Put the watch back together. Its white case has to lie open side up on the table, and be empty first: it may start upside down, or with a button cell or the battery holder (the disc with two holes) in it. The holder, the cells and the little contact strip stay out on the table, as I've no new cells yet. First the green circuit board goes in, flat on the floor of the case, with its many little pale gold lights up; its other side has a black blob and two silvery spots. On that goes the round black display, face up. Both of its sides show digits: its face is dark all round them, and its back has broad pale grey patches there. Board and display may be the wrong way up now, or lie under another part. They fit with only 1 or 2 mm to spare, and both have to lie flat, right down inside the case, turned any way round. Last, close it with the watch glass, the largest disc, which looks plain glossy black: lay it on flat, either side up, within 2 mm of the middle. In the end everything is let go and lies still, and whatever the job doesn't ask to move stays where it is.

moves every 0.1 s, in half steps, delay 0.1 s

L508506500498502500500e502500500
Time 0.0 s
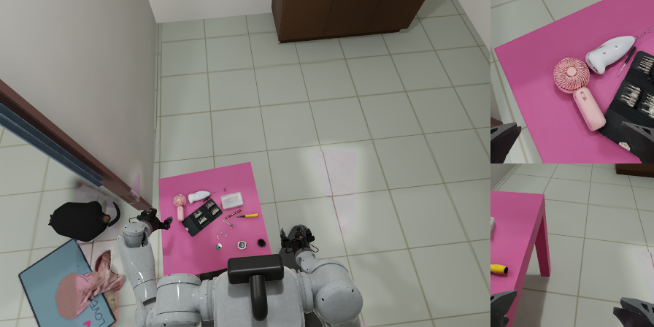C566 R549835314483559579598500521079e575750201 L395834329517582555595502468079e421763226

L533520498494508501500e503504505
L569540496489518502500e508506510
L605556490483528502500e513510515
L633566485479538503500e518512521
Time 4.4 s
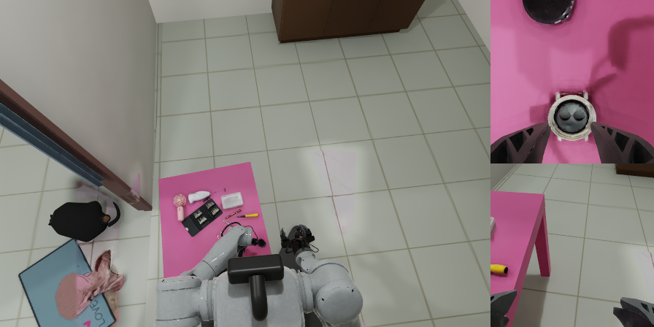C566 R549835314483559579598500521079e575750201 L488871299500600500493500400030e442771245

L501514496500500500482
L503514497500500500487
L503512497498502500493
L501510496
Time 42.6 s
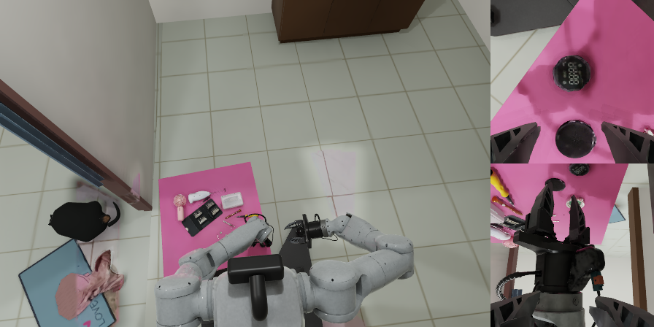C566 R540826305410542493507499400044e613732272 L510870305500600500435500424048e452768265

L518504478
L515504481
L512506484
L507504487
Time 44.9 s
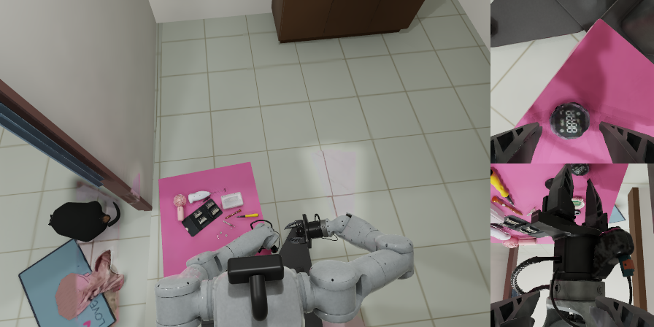C566 R540826305410542493507499400044e613732272 L515875300500600500435500424045e458769263

L500510498
L502510499
L502506500
hold
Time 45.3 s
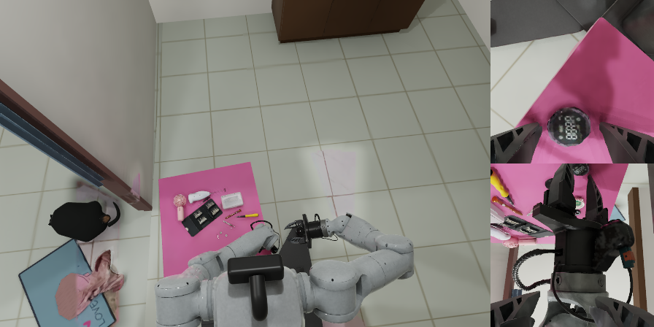C566 R540826305410542493507499400044e613732272 L515877300500600500435500424045e459768263

hold
hold
L500500500500500500480
L500500500500500500480
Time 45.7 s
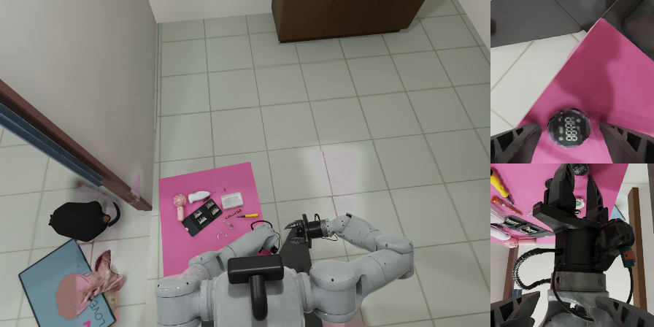C566 R540826305410542493507499400044e613732272 L515877300500600500435500424036e459768263

L500500500500500500488
L500500500500500500495
L500500500500500500495
L500500500500500500495
L500488500500500500505
L498476500
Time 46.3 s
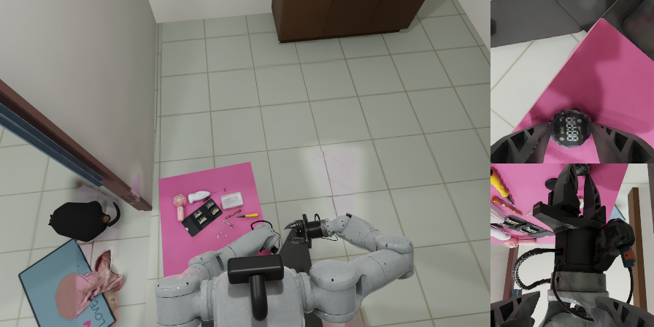C566 R540826305410542493507499400044e613732272 L515876300500600500435500424030e458769263

L496464501
L494460501
L498474501
L500490502
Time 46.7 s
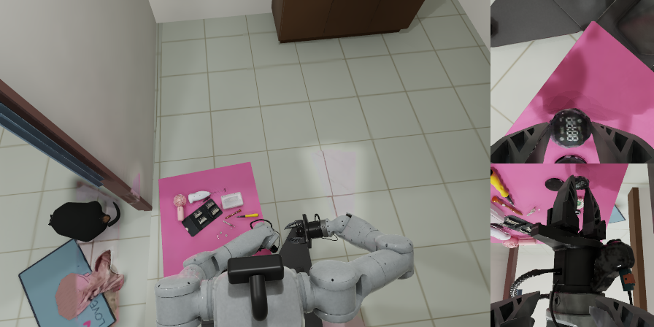C566 R540826305410542493507499400044e613732272 L515870300500600500435500424030e454769263

hold
hold
L465508500e473502493
L394518497e416500480
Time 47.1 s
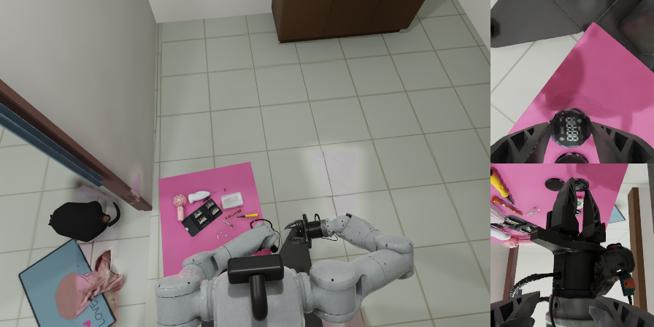C566 R540826305410542493507499400044e613732272 L514869300500600500435500424030e451769262

L335522492e372492467
L356510492e390486470
L437498497e448492484
L496496501
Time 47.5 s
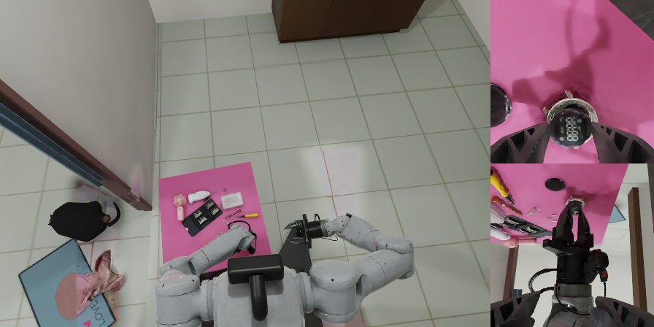C566 R540826305410542493507499400044e613732272 L487873299499600500435499424030e434768258

L506498499
hold
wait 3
L502502500
L502506499
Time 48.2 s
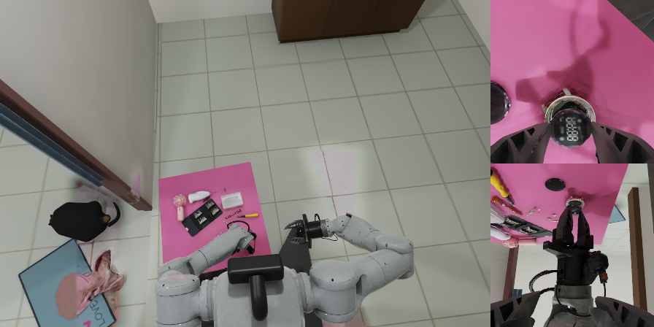C566 R540826305410542493507499400044e613732272 L488872299500600500435500424030e433768257

L500510498
L499512498
L499508498
hold
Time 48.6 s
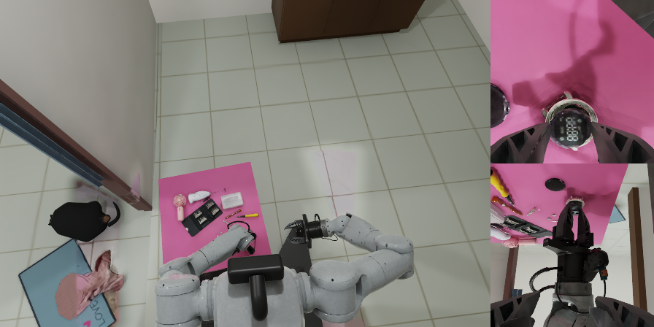C566 R540826305410542493507499400044e613732272 L488874299500600500435500424030e434768257

hold
hold
L500500498500500500514
L500500498500500500512
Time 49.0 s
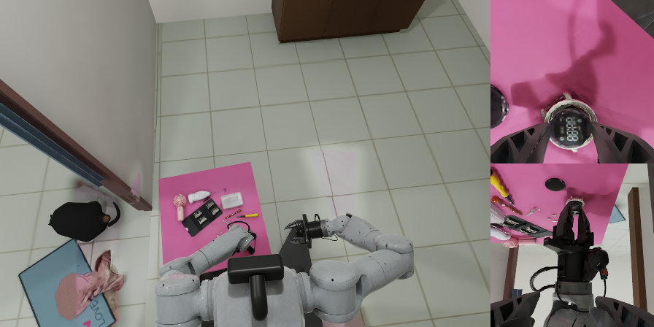C566 R540826305410542493507499400044e613732272 L488874299500600500435500424033e434768257

L500500500500500500508
hold
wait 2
L501490502
L501482502
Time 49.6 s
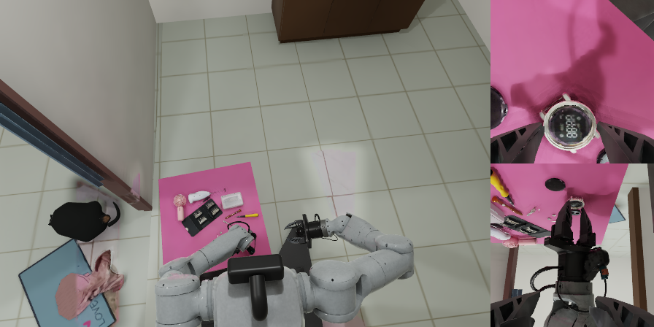C566 R540826305410542493507499400044e613732272 L489874298500600500435500424041e434768257

L503476505500500500510
L501476506500500500510
L500484508500500500506
L499494506
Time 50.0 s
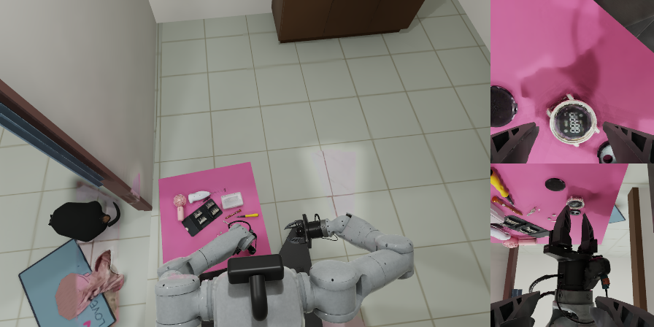C566 R540826305410542493507499400044e613732272 L489870298500600500434500425050e433767257

L497498503
L497498503
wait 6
L508504508e509502504
L527510525e535504519
L551516543e562506533
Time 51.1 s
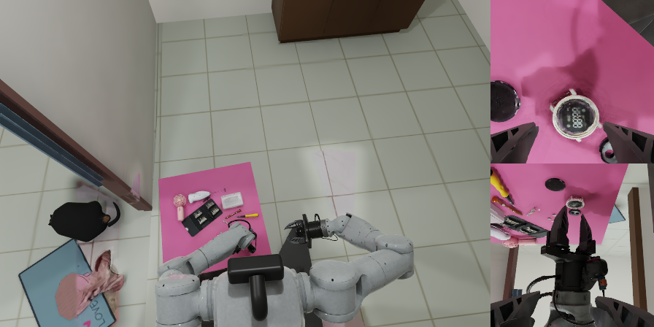C566 R540826305410542493507499400044e613732272 L491870301500600499435499424051e436767260

L561516554e576502543
L556510548e573498540
L538506532e549496526
L518504512e522498511
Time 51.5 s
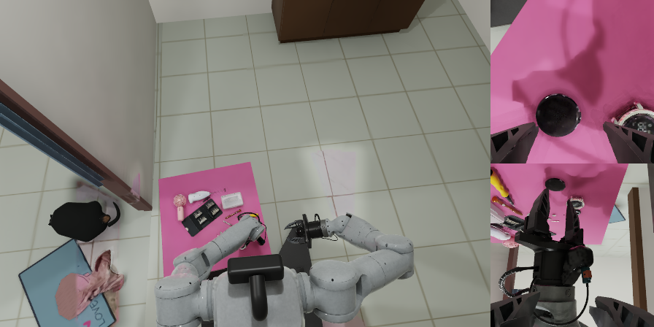C566 R540826305410542493507499400044e613732272 L502872310500600500435500424051e447768266

L503502503
hold
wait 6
L500504498
L500508498
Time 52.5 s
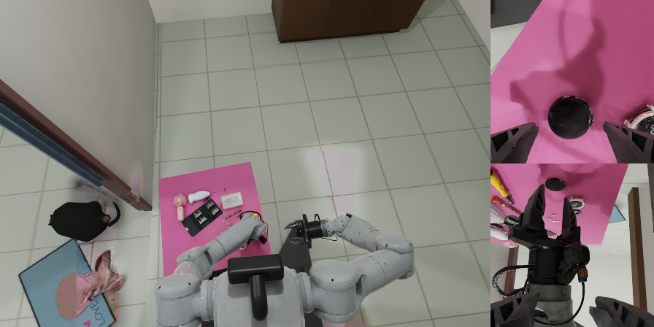C566 R540826305410542493507499400044e613732272 L502873310500600500435500424051e450767267

L500512498
L500512498
L499512498
L498512500
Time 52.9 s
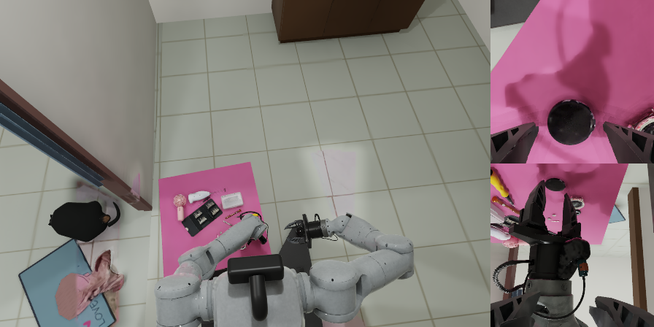C566 R540826305410542493507499400044e613732272 L502875310500600500435500424051e451767267

L500508500
L500506500
L500508500
L500506500
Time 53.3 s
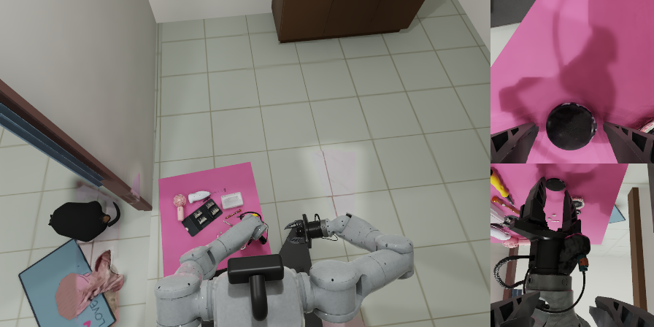C566 R540826305410542493507499400044e613732272 L502877310500600500435500424051e452767267

hold
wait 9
L497502497
hold
L499502498500500500481
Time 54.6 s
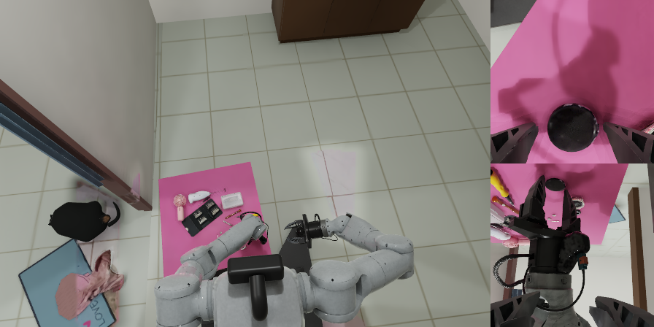C566 R540826305410542493507499400044e613732272 L503877310500600500435500424051e452767267

L499502498500500500481
L499502498500500500489
hold
hold
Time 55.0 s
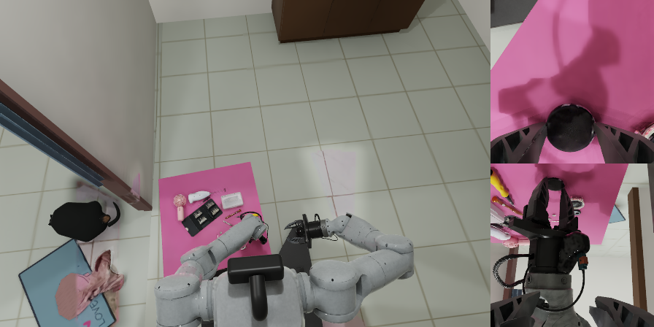C566 R540826305410542493507499400044e613732272 L503877310500600500435500424036e452767267

hold
L499488498500500500507
L499476498
L498464500
L498456500
L500472500
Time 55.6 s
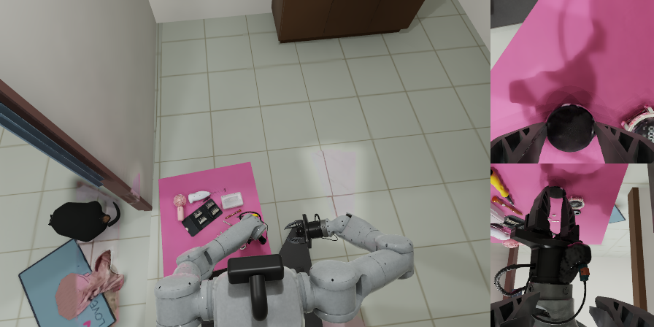C566 R540826305410542493507499400044e613732272 L501871309500600499435499424036e448767266

L505488503
L503498503
L501498502
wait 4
L484502490e484502490
L446506460e442502466
